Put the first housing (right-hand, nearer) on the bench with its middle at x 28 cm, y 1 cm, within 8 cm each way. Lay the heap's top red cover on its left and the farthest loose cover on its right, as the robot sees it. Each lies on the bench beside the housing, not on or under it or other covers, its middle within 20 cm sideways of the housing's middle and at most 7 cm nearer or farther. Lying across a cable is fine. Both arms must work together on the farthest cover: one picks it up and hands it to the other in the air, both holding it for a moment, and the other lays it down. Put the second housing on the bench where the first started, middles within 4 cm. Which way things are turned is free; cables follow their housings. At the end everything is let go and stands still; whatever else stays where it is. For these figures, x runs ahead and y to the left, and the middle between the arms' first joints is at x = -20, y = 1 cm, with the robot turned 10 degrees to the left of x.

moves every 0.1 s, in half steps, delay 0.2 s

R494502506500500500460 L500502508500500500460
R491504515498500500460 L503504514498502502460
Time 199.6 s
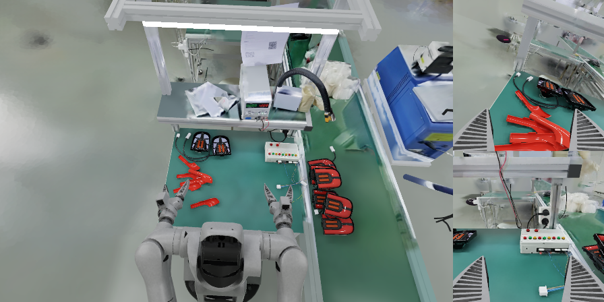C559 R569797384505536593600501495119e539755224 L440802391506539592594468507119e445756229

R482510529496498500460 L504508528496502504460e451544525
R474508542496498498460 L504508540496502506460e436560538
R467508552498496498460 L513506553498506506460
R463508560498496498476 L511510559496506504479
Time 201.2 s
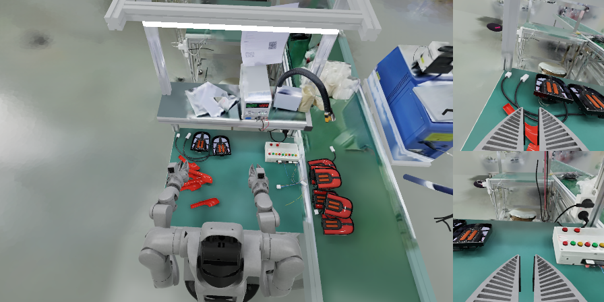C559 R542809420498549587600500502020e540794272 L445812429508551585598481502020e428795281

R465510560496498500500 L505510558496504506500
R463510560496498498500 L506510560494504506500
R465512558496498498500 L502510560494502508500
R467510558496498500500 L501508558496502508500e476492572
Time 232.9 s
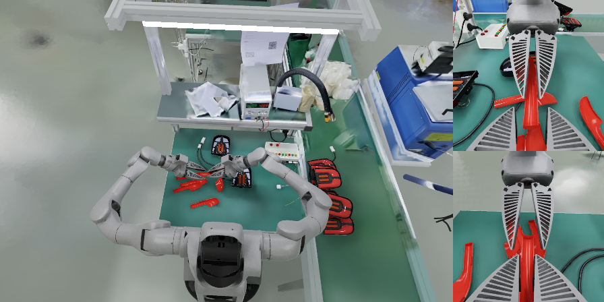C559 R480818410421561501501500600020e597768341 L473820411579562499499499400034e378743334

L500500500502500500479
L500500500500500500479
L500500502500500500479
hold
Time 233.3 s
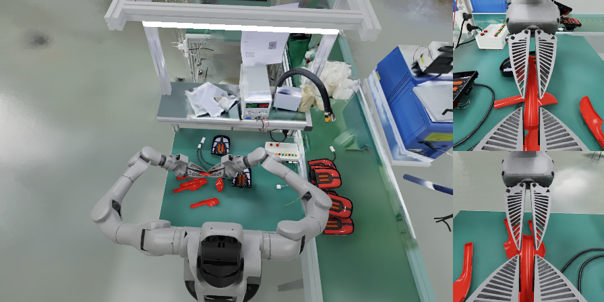C559 R480818410421561501501500600020e597768341 L473820411579562498499499400021e378743334

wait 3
R500500500498500500517
R500500500498500500517
R500498500500500500516
hold
hold
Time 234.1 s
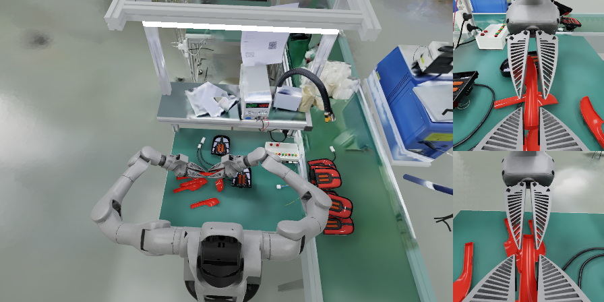C559 R480818410421561500501501600033e597768341 L473820411579562498499499400021e378743334

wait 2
R508490502
R516482499
R534464496500502500500 L502500498
R548454493500504502500 L506500498
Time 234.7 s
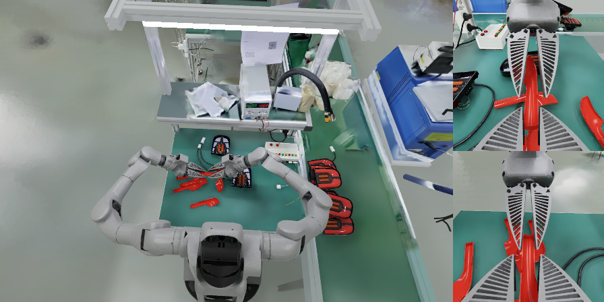C559 R481817410421561501501501600035e598767341 L473820411579562498499499400021e378743334

R559460489500514502500 L522500493500494500490e494484494
R565472480500520502500 L533502488500488500490e489480485
R568492470500524502500 L549500477498484500490
R570500468500528504500 L560502470498482500490
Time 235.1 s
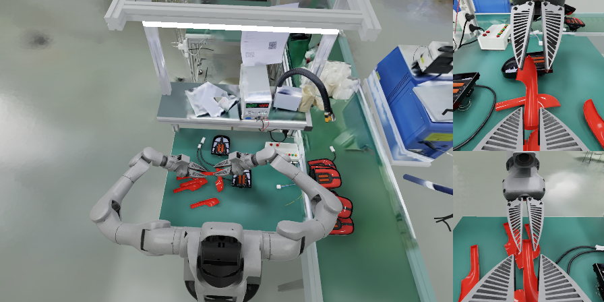C559 R490807410420560507508499600035e606762335 L476820412579562502502500400021e377742333

R570504462498530504500 L568506464496482500490
R570506462498530502500e556448393 L568506464496480500490e496522474
R570504462498528502500e550424395 L568504466496480498490e500534474
R565518448494528504500 L575512454494480496490
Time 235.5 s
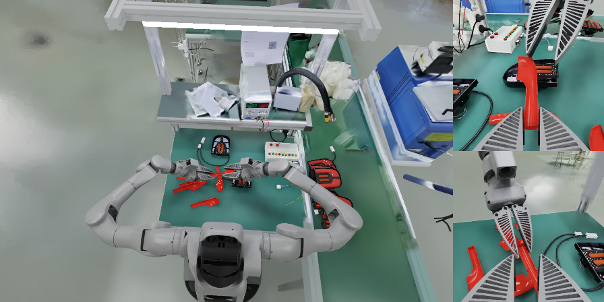C559 R503802407421556525529498596035e619754317 L488819409577562514516501401021e376741329

R569514454496528504500 L574508460496480498490
R569522442494532506500e479556343 L574504462496482498490
R582520433492540508500e457590312 L574500466496482498490
R610520433492550508500e441592287 L576498465498482498490e536586496
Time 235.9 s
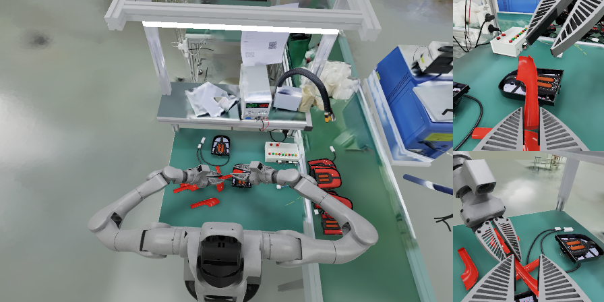C559 R513798405424553538542495591035e624747300 L501820405574562525532501405021e377748326

R636526436490556507500e433572276 L578498465498480498490e548598495
R645532437490556505500e425544284 L578498467498480498490
R621536441490548505500e427518320 L576496463498482496490
R577528451492534506500 L572492470498484496490
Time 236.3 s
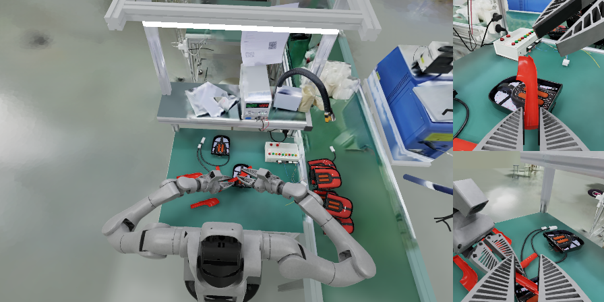C559 R525795399432548555561496579035e617759277 L514821401569563536546501411021e385764326

R566512468498528504500 L576494465496484496490
R569508474500530502500 L578494467498482496490
R571508474502530502500 L580492465498482496490e602570490
R573506474502530502500 L576492471500480496490e602556490
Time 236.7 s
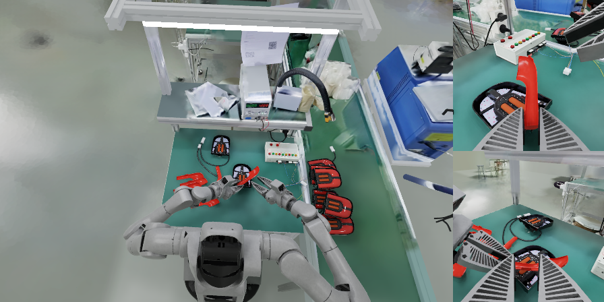C559 R543798391446548569579500562035e604760250 L527821396563562546558501419021e401781325

R575504474502530502500 L575494474498480498490
R573504474502530500500 L573498474498480498490
R573504474502530500500 L569506476498482496490e587528473
R573504474502530502500 L559518479498486496490
